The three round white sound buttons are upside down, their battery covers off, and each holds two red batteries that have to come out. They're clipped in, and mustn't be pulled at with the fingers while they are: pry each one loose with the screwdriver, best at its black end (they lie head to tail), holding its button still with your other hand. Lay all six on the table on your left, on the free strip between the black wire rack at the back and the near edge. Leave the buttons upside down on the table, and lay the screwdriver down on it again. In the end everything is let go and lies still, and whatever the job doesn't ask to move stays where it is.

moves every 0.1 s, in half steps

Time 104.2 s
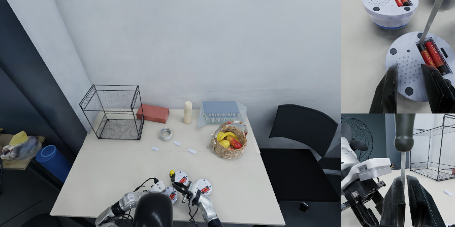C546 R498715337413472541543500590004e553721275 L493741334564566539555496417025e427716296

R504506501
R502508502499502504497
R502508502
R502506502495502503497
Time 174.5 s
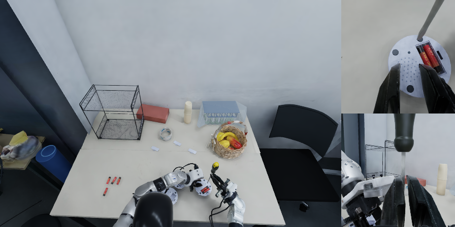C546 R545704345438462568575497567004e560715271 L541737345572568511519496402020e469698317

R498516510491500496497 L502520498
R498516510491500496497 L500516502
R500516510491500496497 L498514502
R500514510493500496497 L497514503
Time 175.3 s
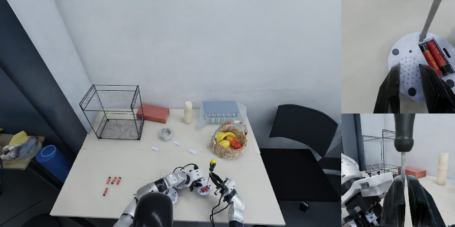C546 R545708348436471571575500567004e561714272 L541740347573567511518497402020e471699316

R500506502 L494514499
L495512497
L495512497
L495512497
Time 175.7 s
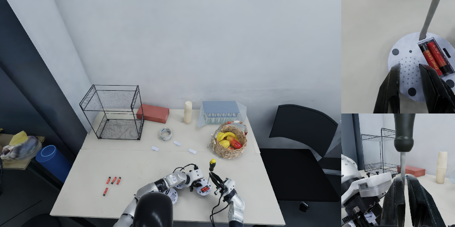C546 R545709348437472572575500566004e561714272 L541741347573567511518497402020e471700316

L497510497
L497508497
L497508497
L497508497
L497508497
L497506497
L497506497
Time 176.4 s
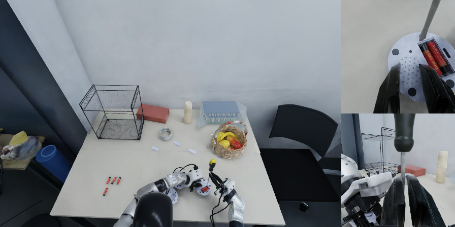C546 R545709348437472572575500566004e561714272 L541741347574567511518497402020e471700316

L498506498
L498504498
L496504499
L496504499
L498504500
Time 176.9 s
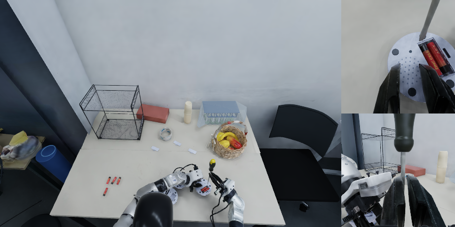C546 R545709348437472572575500566004e561714272 L541741347574567511518497402020e471700316

L498504500
L496504501
L496504499
L498504500
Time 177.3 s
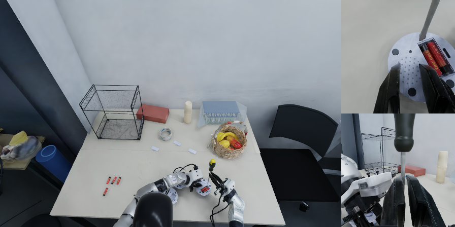C546 R545709348437472572575500566004e561714272 L541741347574566511518497402020e471700316

R508506494501500506497 L498504500
R518510486501502513497 L496504499
R515516487501502513497 L496504499
R512514492502504509497 L498504500
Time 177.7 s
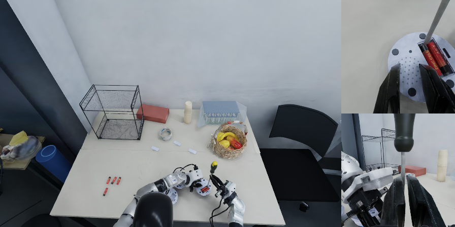C546 R546711346438470572575503566004e560715271 L541741347574567511518497402020e471700316

R507510497503502505497 L498504500
R504510501 L498504502
R503510503 L496504501
R505510503 L496504501
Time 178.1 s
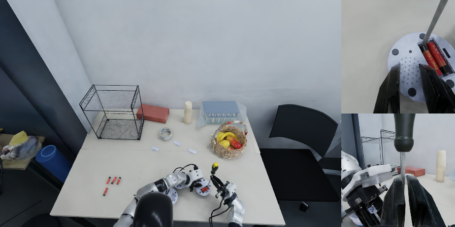C546 R547712346438469572575503566004e559716272 L541741347574566511518497402020e471700316

R505508503 L498504500
R507508506 L498504500
R507508506 L496504499
R507508506 L496504501
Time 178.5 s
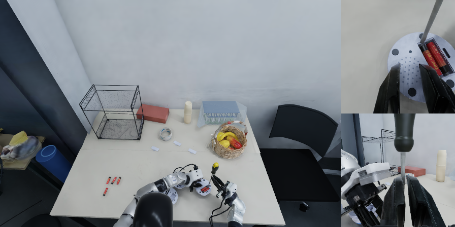C546 R548713347437468571575503567004e559716274 L541741347574566511518497402020e471700316

R505512503 L498504500
R504514501 L498506500
R504514501 L496504501
R502512500497502503497 L496504499
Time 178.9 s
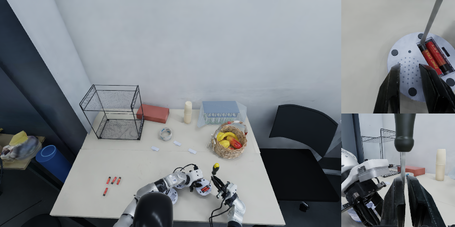C546 R548715346438468572575503566004e558717274 L541741347574566511518497402020e471700316

R502508502 L496504499
R502506502 L496504499
R503508503494502507497 L496504499
R505508505494502509497 L496504499
R514508509488502518497 L498504500
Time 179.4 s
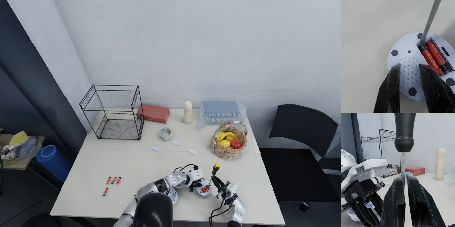C546 R549715347439468572575506566004e558717275 L541741347574566511518497402020e471700316

R520510513484502525497 L498504500
R527512516480502532497 L496504501
R531514517477504536497 L496502499
R533516518475504537497 L496504499
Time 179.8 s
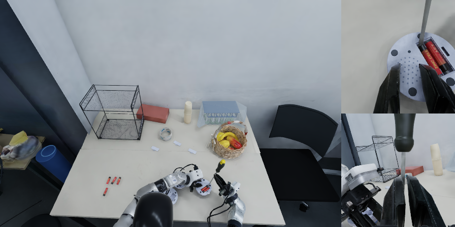C546 R553716350446465577574525563004e558716276 L541741347574566511518497402020e471700316

R535518518475504537497 L498504500
R531518517475504537497 L498504500
R531518517475504537497 L496504501
R520512511484502525497 L498502500
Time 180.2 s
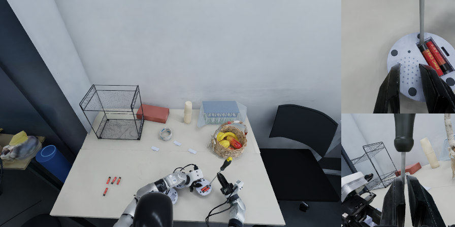C546 R558718352455467583568547556004e558716277 L541741347574566511518497402020e471700316

R511506505493502513497 L496504499
R504502501 L496504501
L498504500
R493492496507498489497 L498504500
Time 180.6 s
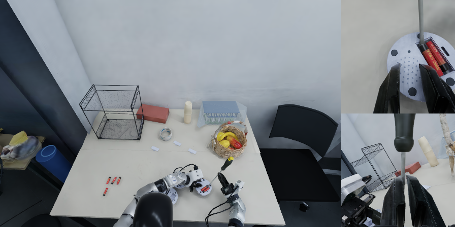C546 R558718353456467583567549555004e559716277 L541741347574566511518497402020e471700316

R482484490516496477497 L498504502
R471474485523496464497 L498504502
R467466484526496459497 L498504502
R467456484526496459497
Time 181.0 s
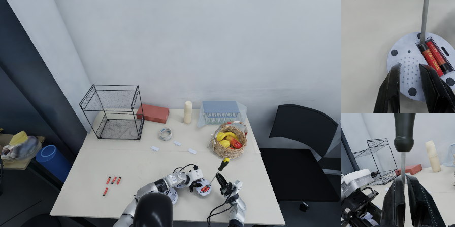C546 R554715350448467579573529561004e559715275 L541741347574566511517496402020e471700316

R465448484525496461497
R461458475521496470497
R459470466515498479497
R471482475510498490497
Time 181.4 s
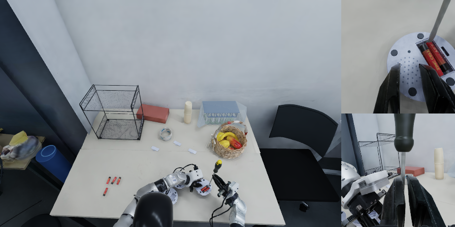C546 R548710346441469574575511565004e561714270 L541741347574566511517496402020e471700316

R472484477510498492497
R476486478508500492497
R475490476508500492497
R483490486507500495497
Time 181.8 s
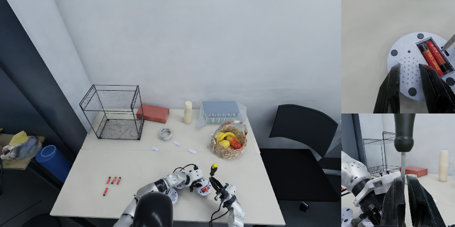C546 R544708342439469573575505566004e560714265 L541741347574566511517496402020e471700316

R486492489
R489498487
R487500487
R486498489
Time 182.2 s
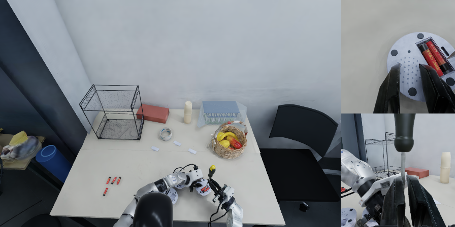C546 R542708340439469572575504566004e560714263 L541741347574566511517496402020e471700316

R486498489
R486500489
R488500489
R491500494
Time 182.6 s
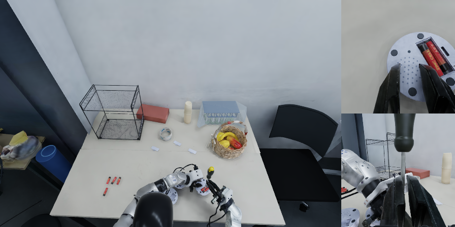C546 R540708338439468572575504566004e559714262 L541741347574566511517496402020e471700316

R495502497
hold
hold
hold
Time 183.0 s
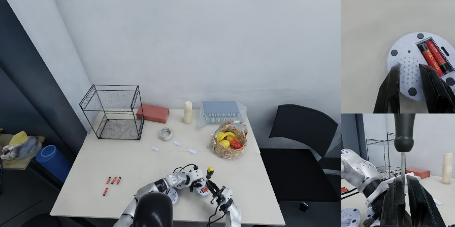C546 R539708338439468572575504566004e559714261 L541741347574566511517496402020e471700316

hold
hold
hold
hold
R505506505495496503497
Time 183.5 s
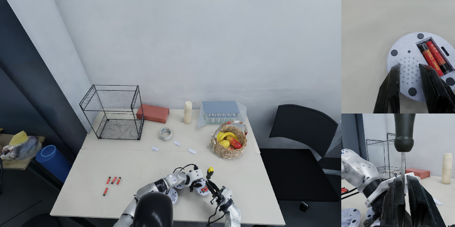C546 R539708338439468572575504566004e559714262 L541741347574566511517496402020e471700316

R508514512491492504497
R508520512491492502497
R509518506
R506516501
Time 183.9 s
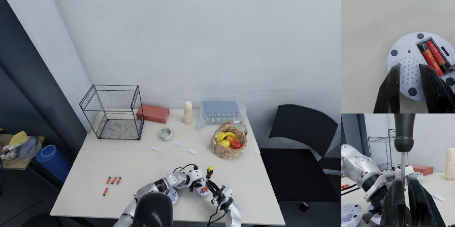C546 R540711339436470571573507568004e559715264 L541741347574566511517496402020e471700316

R504512499
R502510498
R500510498
R497506497
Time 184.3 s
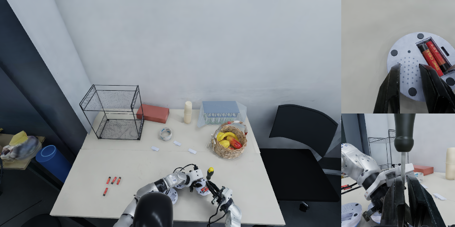C546 R540712339436469571573507568004e559715264 L541741347574566511517496402020e471700316

R495506497
R493508494
R491510494
R493514494
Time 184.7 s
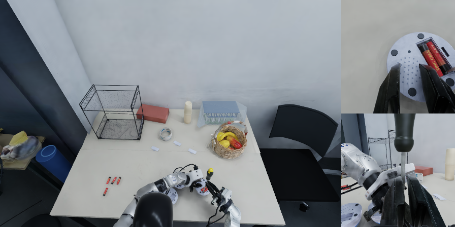C546 R539712338437469571573506568004e558716263 L541741346574566510517496402020e471700316

R495518497
R497518497
R500518500498500500497
R500508500
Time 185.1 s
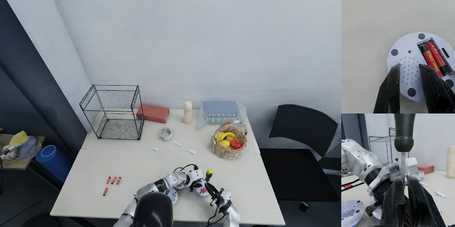C546 R539714338437469571573507568004e557716263 L541741346574566510517496402020e471700316

R500506500500500498497
R496504499501500494497
R497504497501500494497 L498502502
R487506493507500485497 L498502502
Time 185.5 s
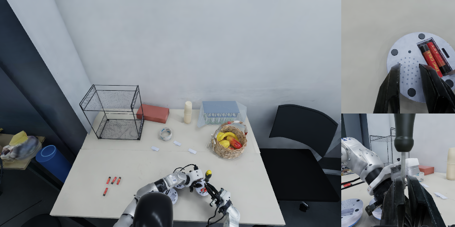C546 R538714337435469570573503569004e557717263 L541741346574566510517496402020e471700316

R482506488511500480497 L497504503
R475508484517500471497 L498504502
R473510482517500469497 L495504503
R482508488511500478497 L498502502
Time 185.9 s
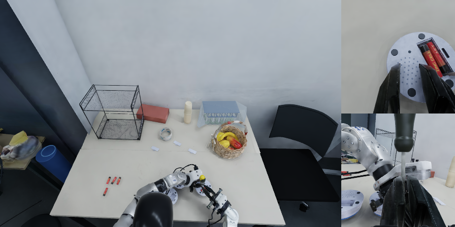C546 R534715334430472566571484569004e556717262 L541741346574566510517496402020e471700316

R486508491511500480497 L498504502
R486510491510502482497 L496504501
R486510491511502480497 L496504501
R491508494507502487497 L498504502
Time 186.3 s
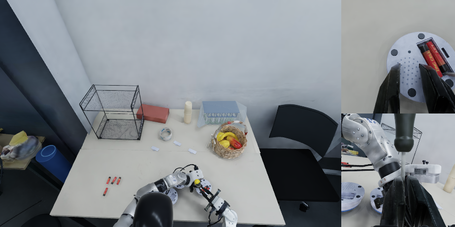C546 R531716333427476564568472567004e556718261 L541741346574567510517496402020e471700316

R491506494507502487497 L498504502
R491506494507502485497 L497504503
R490506491510502484497 L498502502
R492506492509502486497 L497502503
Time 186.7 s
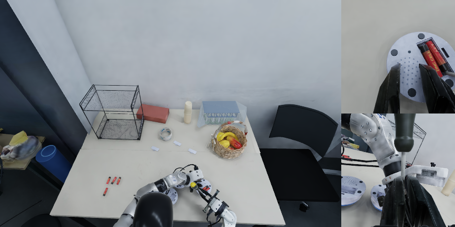C546 R529717331425479563565462565004e555718261 L541741346574566510517496402020e471700316

R497504497506502491497 L498502502
L497504503
L498504502
L495504503
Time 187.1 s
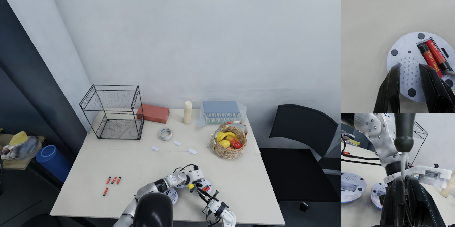C546 R529718331425480563564459564004e555718260 L541741346574566510517496402020e471700316

L498502502
L498504502
L498504502
L497504503
L495504503
L497504503
L498502502
L495504503
hold
L498504502
R504494501495502511497 L498504502
R510490502493504521497 L498504502
R516480510485504531497 L497504503
R521472515479500536497 L495504503
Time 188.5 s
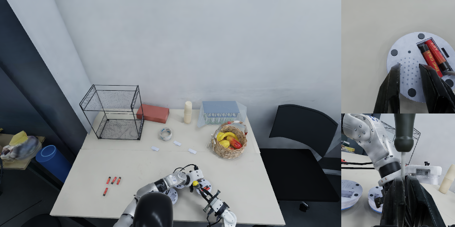C546 R531715333430475566571471564004e555718260 L541741346574566510517496402020e471700316

R524460520477498538497 L497504503
R528454521477498538497
R562442500486508527497 L496500501
R595432479494518517497 L497494497
